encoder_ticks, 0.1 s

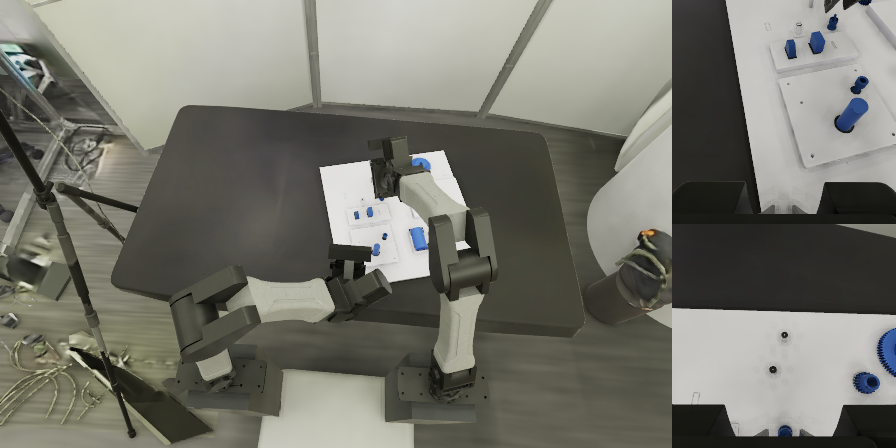R joints 15 119 86 -19 0 1, 485 -118 45, 60 16 -79, 25 -97 -1, 27. L joints -64 100 51 -13 -40 -52, 229 -31 19, 74 -4 -67, -4 -100 1, 15. Camera -95 -15 934, 47 2 -88, 5 -100 0
2219,3405,3026,1837,2046,2057,27,1320,3187,2626,1900,1587,1460,15

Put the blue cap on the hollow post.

2220,3434,3031,1839,2047,2057,26,1328,3200,2618,1897,1611,1457,15
